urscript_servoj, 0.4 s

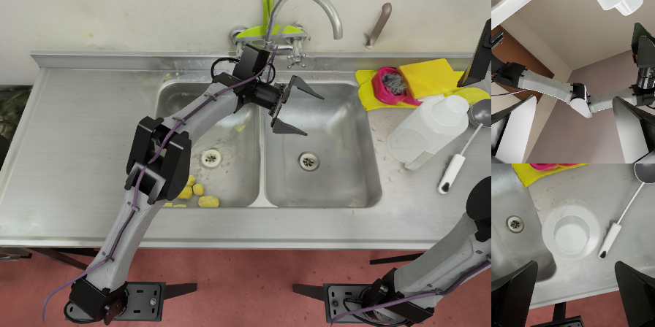R joints -25 118 139 -82 -4 -9, 400 -468 440, 47 -14 -87, -27 -96 1, 87. L joints -30 155 133 -20 74 -98, 411 -153 311, -31 -93 -19, 68 -35 65, 86. Camera 51 -2 864, 39 0 -92, 1 -100 0
servoj([-0.4333, 2.0574, 2.4314, -1.4344, -0.0679, -0.1503]) # right
rq_move(0) # right
servoj([-0.5279, 2.7091, 2.3269, -0.3453, 1.2898, -1.7136]) # left
rq_move(2) # left

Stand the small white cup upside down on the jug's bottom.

halt
